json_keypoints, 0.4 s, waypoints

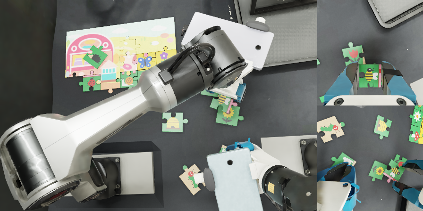R 23 -65 33, 31 33 -89, 93 10 36, 0. L 166 -69 60, 14 -14 -98, -47 -88 6, 42. Camera 1 0 703, 23 14 -96, -9 -98 -16
{"right": {"points": [-14.3, -104.7, 139.9, 13.8, -65.9, 29.4, 32.4, -63.9, 36.6]}, "left": {"points": [149.9, -52.1, 177.2, 151.9, -96.2, 61.4, 180.5, -41.7, 57.6]}}

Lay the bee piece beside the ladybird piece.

{"right": {"points": [15.0, -98.2, 147.8, 47.0, -60.0, 38.1, 65.7, -62.1, 44.7]}, "left": {"points": [214.4, 20.4, 190.2, 235.5, -22.1, 76.4, 240.2, 33.8, 70.4]}}
